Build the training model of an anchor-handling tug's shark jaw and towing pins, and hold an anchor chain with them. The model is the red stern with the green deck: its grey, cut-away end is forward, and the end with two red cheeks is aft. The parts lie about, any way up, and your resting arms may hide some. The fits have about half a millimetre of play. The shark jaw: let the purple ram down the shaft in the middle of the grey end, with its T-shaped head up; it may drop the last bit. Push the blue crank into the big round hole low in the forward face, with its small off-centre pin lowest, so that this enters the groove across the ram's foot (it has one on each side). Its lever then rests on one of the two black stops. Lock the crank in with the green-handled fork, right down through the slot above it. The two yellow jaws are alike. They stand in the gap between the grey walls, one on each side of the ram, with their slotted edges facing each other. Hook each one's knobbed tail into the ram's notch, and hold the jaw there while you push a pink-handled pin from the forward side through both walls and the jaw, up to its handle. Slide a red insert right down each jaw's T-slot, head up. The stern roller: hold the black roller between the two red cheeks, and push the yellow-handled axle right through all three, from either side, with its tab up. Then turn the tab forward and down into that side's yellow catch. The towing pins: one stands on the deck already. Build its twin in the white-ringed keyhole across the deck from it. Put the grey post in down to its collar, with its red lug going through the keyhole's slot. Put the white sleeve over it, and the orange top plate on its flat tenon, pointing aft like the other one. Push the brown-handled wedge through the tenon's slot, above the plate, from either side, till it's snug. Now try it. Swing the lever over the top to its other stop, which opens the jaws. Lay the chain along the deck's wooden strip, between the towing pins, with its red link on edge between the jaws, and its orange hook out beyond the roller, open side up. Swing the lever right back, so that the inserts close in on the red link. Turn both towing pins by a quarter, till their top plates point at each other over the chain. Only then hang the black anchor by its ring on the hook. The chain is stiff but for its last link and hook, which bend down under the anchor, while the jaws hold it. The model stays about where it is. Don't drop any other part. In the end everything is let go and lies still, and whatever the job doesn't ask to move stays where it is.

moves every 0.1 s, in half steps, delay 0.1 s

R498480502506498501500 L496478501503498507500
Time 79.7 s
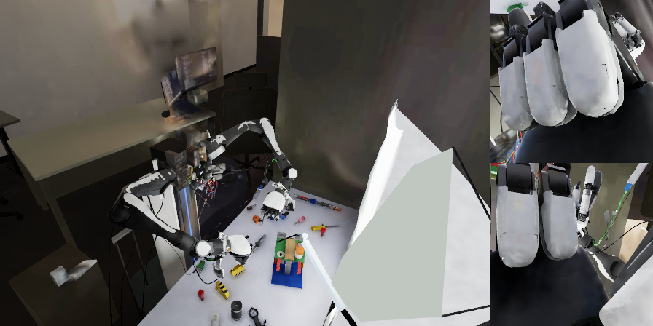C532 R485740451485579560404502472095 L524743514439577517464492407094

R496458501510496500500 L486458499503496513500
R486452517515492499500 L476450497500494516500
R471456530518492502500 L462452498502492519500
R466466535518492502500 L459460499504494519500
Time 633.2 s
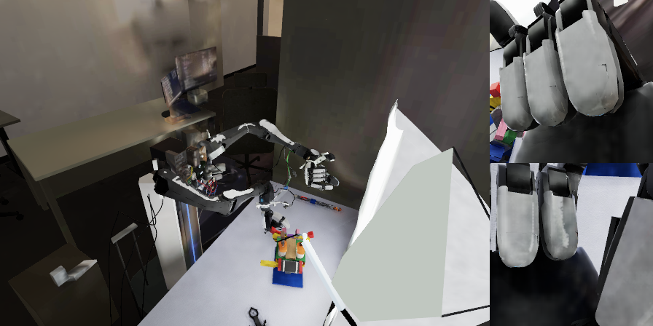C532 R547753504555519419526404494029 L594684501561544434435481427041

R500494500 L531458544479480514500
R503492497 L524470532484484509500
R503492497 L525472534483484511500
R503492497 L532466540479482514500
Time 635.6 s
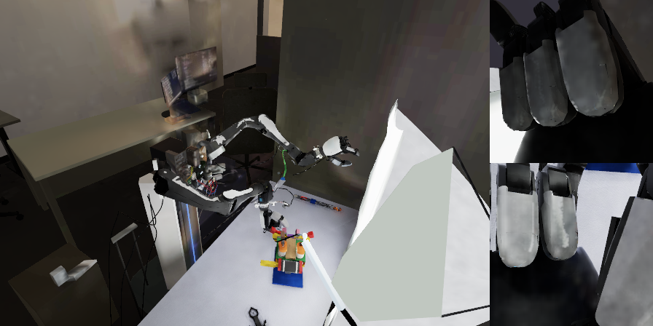C532 R545753504556519419526404495029 L630679547574542447539410483041

L503566525476484525500
L499568522476486527500
L495572521476484527500
L492572525476482525500
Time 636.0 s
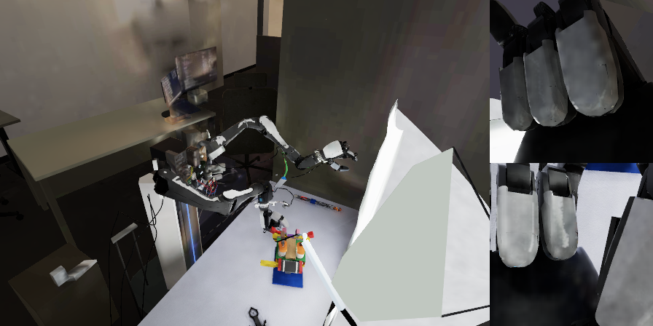C532 R545753504556519419526404495029 L631689552573545448553415501041

L487576524476484525500
L483578521478484526500
L487554513488490518500
L485552513488490516500
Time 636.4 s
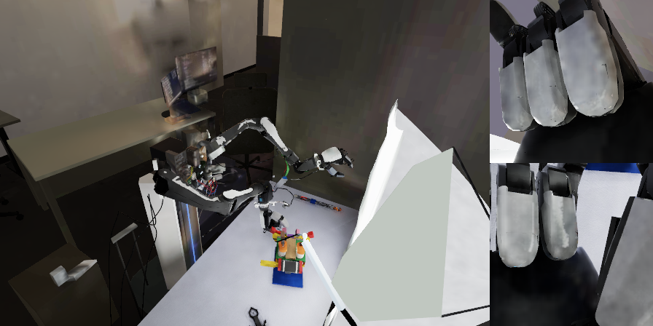C532 R545753504556519419526404495029 L629703557571548448565427522041

L482562518486486519500
L482554517486486517500
L479556514486488517500
L474564517486486519500
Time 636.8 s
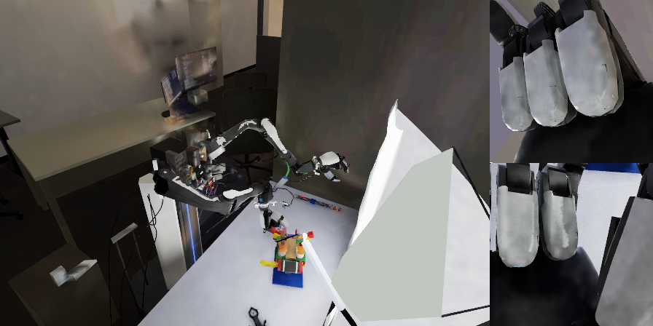C532 R545753504556519419526404495029 L626712561570551450570437534041

L476558517488486518500
L474558515490486518500
L469562520487486520500
L469560520488486518500
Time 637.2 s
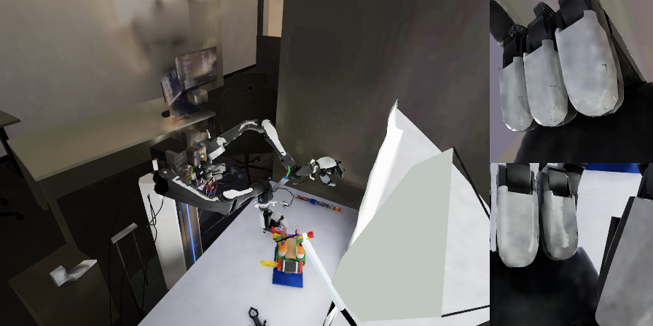C532 R545753504556519419526404495029 L622724565569554452572450548041

L465560519490484518500
L463562520489484520500
L465558521490484518500
L462556522492484519500
